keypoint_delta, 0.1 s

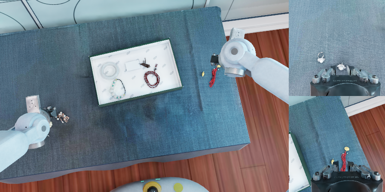R 274 1146 455, 3 96 28, 98 3 -20, 20. L -372 1257 315, -11 90 43, 99 5 14, 28. Camera 1274, 0 96 28, 100 0 0

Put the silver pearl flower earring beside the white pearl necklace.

R500500500505500499496500501 L500500499505499502496499500
